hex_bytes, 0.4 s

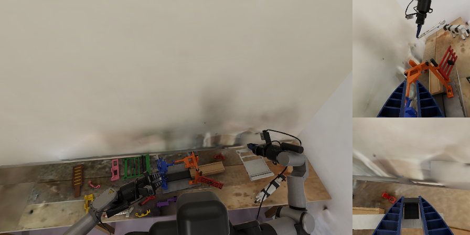R 433 993 603, -34 63 70, 94 21 27, 24. L -83 914 379, 89 9 45, 31 61 -73, 15. Camera 1203, -2 76 65, 100 3 0

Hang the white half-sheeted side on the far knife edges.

8402D76CFB177976D6FFF8AE86B9B17058AA96EDA9
